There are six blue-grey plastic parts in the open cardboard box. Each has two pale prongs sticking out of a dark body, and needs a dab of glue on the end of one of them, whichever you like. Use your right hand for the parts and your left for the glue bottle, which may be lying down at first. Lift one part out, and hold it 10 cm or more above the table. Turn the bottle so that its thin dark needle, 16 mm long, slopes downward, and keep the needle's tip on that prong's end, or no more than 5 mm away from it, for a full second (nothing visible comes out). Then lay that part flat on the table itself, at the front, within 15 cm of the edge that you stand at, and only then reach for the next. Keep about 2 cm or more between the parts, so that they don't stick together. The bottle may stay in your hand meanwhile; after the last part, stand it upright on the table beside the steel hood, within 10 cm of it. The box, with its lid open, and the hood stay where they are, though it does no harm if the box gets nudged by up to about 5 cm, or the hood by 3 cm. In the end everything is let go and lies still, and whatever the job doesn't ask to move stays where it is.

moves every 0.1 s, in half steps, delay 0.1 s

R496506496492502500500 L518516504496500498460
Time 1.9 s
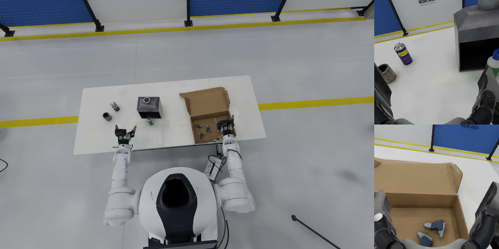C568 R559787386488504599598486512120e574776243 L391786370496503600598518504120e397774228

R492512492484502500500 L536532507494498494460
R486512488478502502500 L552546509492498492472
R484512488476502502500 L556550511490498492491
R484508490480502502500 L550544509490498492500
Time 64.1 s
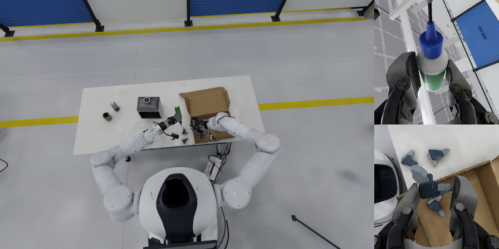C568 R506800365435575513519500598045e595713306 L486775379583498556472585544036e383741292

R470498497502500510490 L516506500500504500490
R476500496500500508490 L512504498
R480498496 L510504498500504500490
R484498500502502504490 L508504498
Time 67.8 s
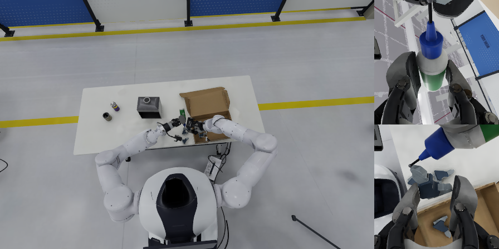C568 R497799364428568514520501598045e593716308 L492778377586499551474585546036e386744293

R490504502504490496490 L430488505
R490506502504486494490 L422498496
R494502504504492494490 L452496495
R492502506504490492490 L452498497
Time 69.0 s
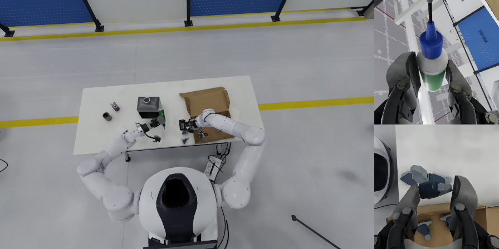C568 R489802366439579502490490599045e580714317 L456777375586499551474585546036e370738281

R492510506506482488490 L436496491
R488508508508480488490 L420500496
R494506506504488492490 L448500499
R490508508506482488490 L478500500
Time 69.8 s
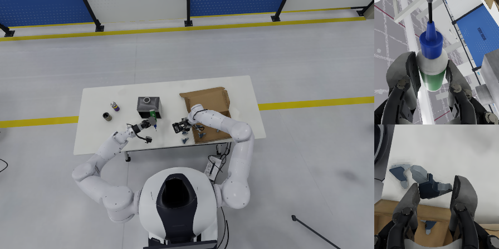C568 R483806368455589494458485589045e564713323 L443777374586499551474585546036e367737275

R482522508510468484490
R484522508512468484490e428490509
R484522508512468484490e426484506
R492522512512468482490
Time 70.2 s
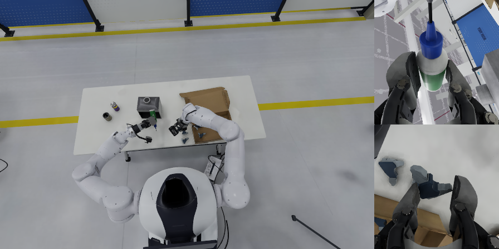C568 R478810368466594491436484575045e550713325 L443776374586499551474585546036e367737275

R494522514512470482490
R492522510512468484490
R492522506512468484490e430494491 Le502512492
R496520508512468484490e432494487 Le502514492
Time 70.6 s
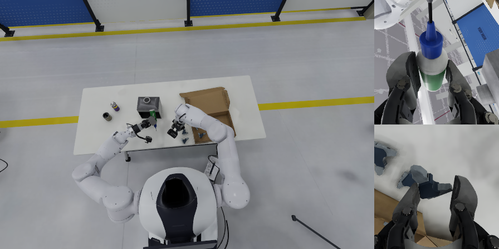C568 R474814370479597492418487556045e537713324 L443776374586499551474585546036e367738275

R502518514514466480490
R500524516516470484490
R494530508518470490490
R500532504518468490490
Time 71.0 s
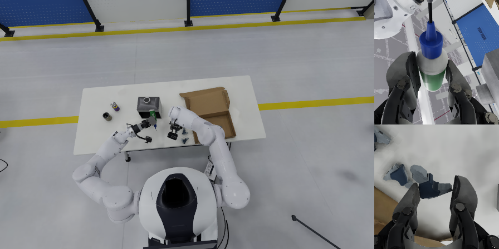C568 R472819371491600499406492534045e525714322 L443776374586499551474585546036e367739274

R502532500518466490490
R504534498516466490490
R506532498516468488490
R506520500510482492490
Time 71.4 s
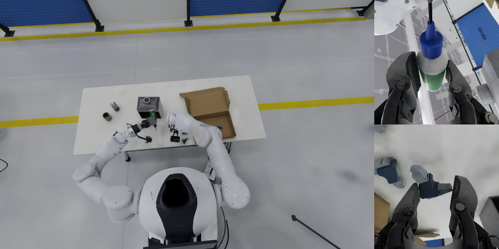C568 R472825372496599511401495509045e522715321 L443776374586499551474585546036e367739274

R506518498506488494490 Le504512494
R506518504508486496490 Le504514492
R504520498506486496490
R506518498506488496490
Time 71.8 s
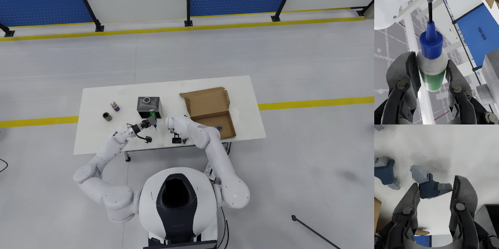C568 R472828372498599516400498498045e520716320 L443776374586499551474585546036e367740273

R506510500504494496490e510514502
R506510500e512518504
R498514498
R500516500
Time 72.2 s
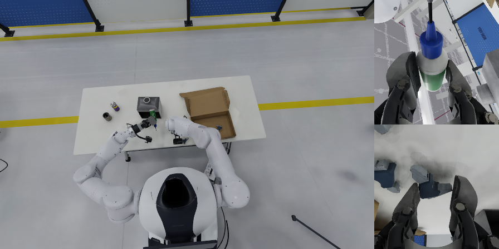C568 R472831372499598518400500494045e521718320 L443776374586498551474585546036e367741273

R502508500500500500514
R504502502500500500511
R504500502500500498508
R504500504
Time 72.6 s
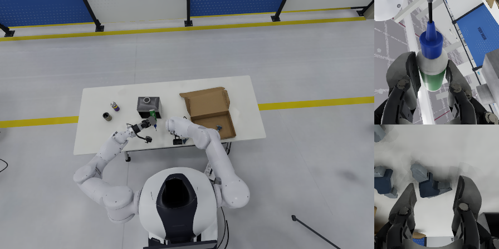C568 R472832372499598518400500494054e521720320 L443776374586499551474585546036e367741273

R504500504
R506500502
R506500502
R504500502
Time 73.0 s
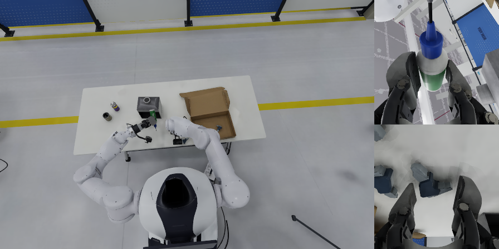C568 R472832372499598518400500494055e521720320 L443776374586499551474585546036e367741273

hold
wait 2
R500482500
R500466500
R506456500500510504519
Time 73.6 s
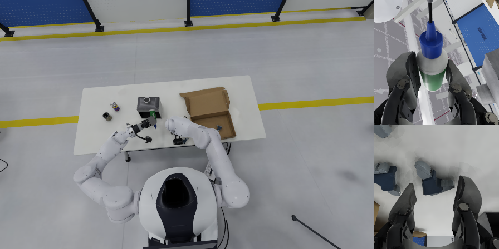C568 R473830372500598518400501494055e522718320 L443776374586499551474585546036e367741273

R510454496500518506519
R516460494498528508512
R516466492498534510500
R520470492498536512500
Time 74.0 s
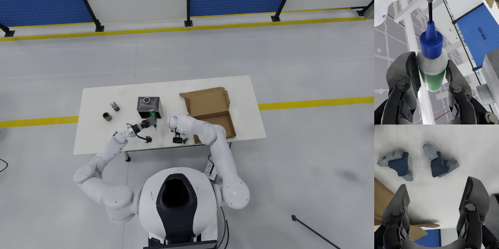C568 R477822372499598518401497511073e529711323 L443776374586499551474585546036e367741273

R518470490496534512500
R518472490496534510500
R518474492498536510500
R520476490498536510500e530470501
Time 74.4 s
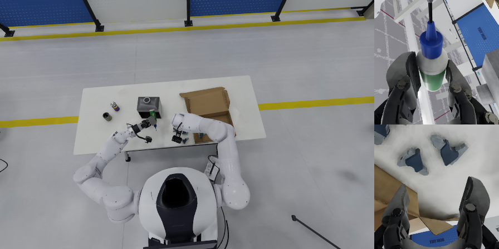C568 R482817372497598518408491537073e539708325 L443776374586499551474585546036e367741273

R522478490498536510500e524464500
R532480497502534508500
R536484495502536508500
R532488491502536508500
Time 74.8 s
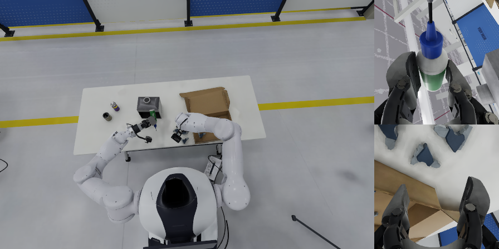C568 R488813370495598518422485561073e546704325 L443776374586499551474585546036e367741273

R530490491502536508500
R534494491502536508500
R534494491502536508500
R538496489502536508500
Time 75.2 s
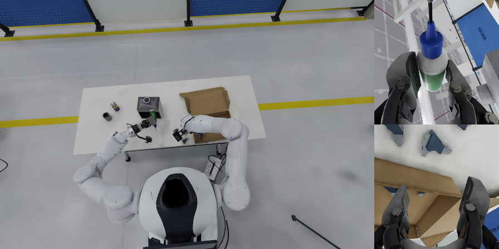C568 R496811369496598522443480580073e555702324 L443776374586499551474585546036e367741273

R540498489502536508500
R536498489498536506500
R530498489494536506500
R528498493492536506500
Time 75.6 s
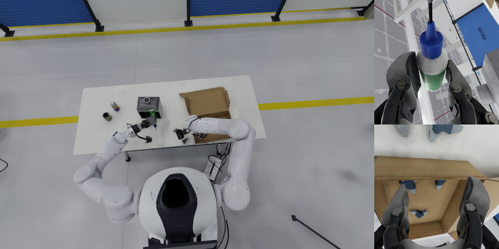C568 R504811368497597522468478592073e562702323 L443776374586499551474585546036e367741273

R532500493490536504500
R532502493490536504500
R532500495492538504500
R534502495490538504500
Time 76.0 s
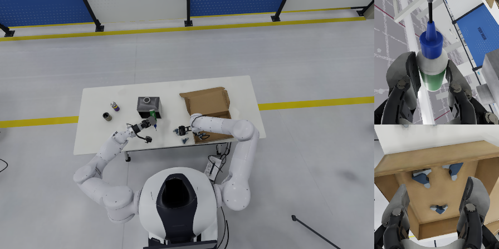C568 R511811366500599516494484599073e567703322 L443776374586499551474585546036e367741273

R532502495490536504500e532520491
R532506497492538504500e530524491
R526508493490538506500
R524510494490538504500
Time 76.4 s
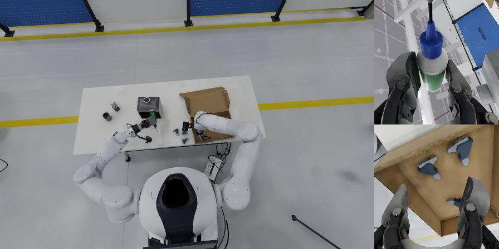C568 R518812365500600509521491597073e572706320 L443776374586499551474585546036e367741273

R524512498490538504500
R520518496494538504500
R520522498496538504500
R512524494498536506500
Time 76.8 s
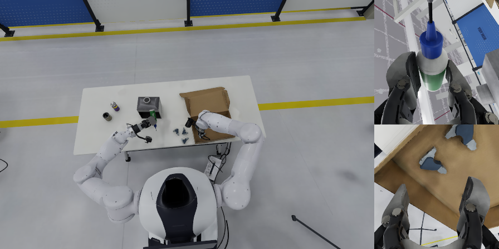C568 R523815364499600504547497588073e575709319 L443776374586499551474585546036e367741273

R508524498500532506500
R504520496498522504500
R502516498498518502500
R500514500500516502500e508524496
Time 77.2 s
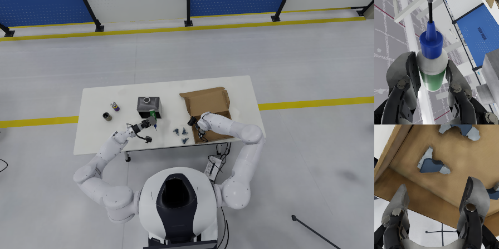C568 R525819363497600504564499577073e577712318 L443776374586499551474585546036e367741273

R498516498500516502500e508524496
R498516496498516504500
R498514498500516504500
R500510500500510502500
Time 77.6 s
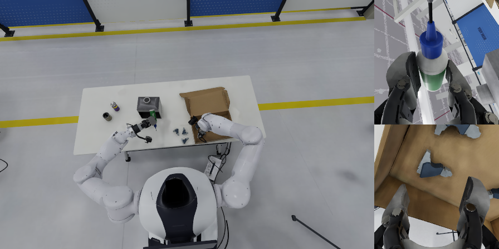C568 R525822363496600504572500570073e578716318 L443776374586499551474585546036e367741273

R498504498
hold
hold
hold
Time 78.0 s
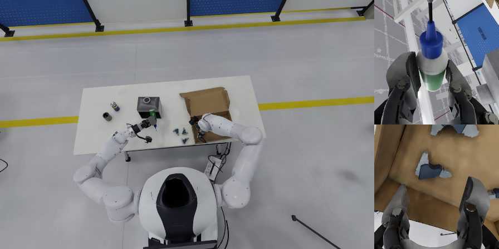C568 R525823363496600505574500567073e578717317 L443776374586499551474585546036e367741273

hold
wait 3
R498526498500502500500
R498554498500504500500
R500552496
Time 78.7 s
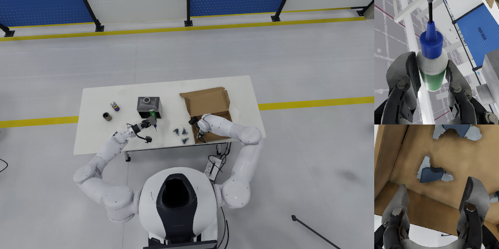C568 R524826363495600504574501567073e577718318 L443776374586499551474585546036e367741273

R506538498
R504522502
R504516500
R502508500500500498476
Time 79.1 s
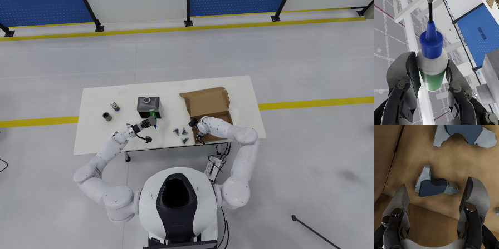C568 R524832363495600504575501566073e575722318 L443776374586499551474585546036e367741273

R504504500500500498476
R504502500500500500485
R504502500500500500488
R504502500500500500488
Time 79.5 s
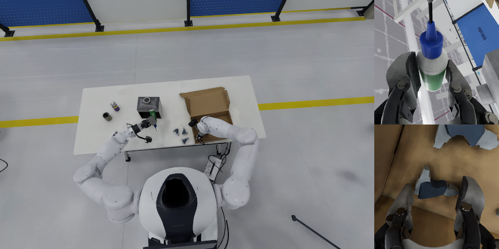C568 R524833363495600504575501566062e575722318 L443776374586499551474585546036e367741273

R504502500500500500488
R502484500
R502468500
R496450502508494506490 Le504512494
R490440504512486512490 Le504512494
R486438502516480518490 L514500506
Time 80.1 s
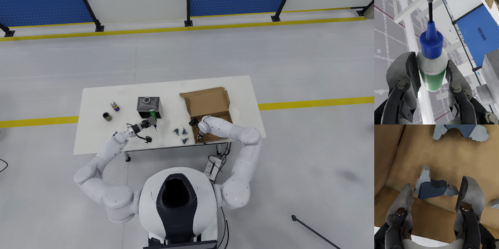C568 R525826363493600507573501568062e579719317 L443776374586499551474585546036e368742273

R482438502518478522490e559486465 L532500511500498500490
R482442498518478522490e559492461 L554498517500496498490
R476444498518478522490 L566496519
R474448499518476522490 L572496519500498500490
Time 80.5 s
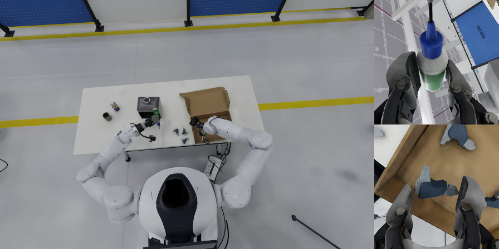C568 R523817364480597516564500577062e589716311 L448777376584499554473585545036e370744274

R474450503518476522490 L568496521500494500490
R466454501514478524490 L570494519
R456456501513476526490 L572496517502496498490
R448462503513476526490 L570498517
